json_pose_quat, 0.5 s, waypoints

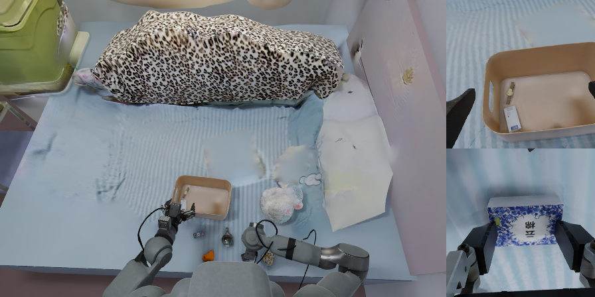R 306 -116 14, 20 -3 -98, 18 98 0, 54. L 421 209 232, 79 -13 -59, -15 -99 1, 100. Camera 49 10 1413, 48 2 -88, 4 -100 0
{"right": {"position": [0.306, -0.116, 0.014], "rotation": [0.103, 0.088, 0.991, -0.007], "gripper": 0.054}, "left": {"position": [0.421, 0.209, 0.232], "rotation": [0.038, 0.890, -0.067, 0.449], "gripper": 0.100}}

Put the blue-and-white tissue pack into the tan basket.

{"right": {"position": [0.299, -0.102, 0.169], "rotation": [0.090, -0.040, 0.995, -0.005], "gripper": 0.037}, "left": {"position": [0.346, 0.167, 0.170], "rotation": [0.025, 0.924, -0.244, 0.295], "gripper": 0.087}}
